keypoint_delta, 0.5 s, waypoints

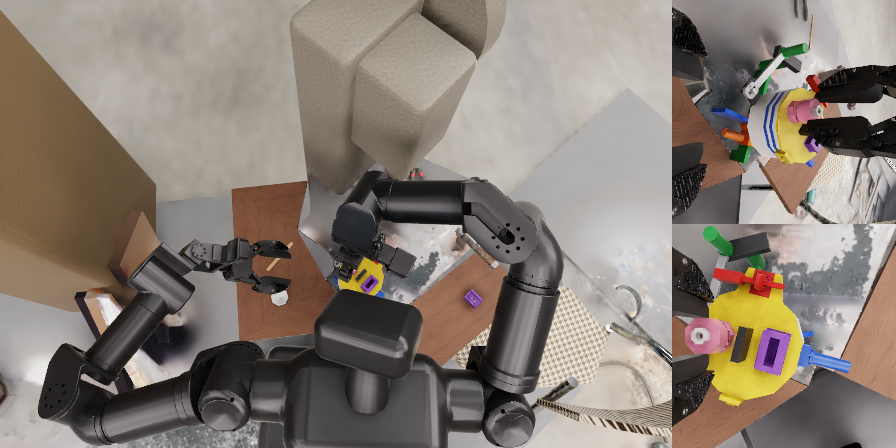R 50 1097 270, 1 100 -2, -46 -2 -89, 31. L -109 1120 265, 82 57 3, 3 0 -100, 54. Camera 1302, 1 95 32, 100 -1 0

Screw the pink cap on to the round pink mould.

R502502501493499467508501534 L500500500500499496500500505
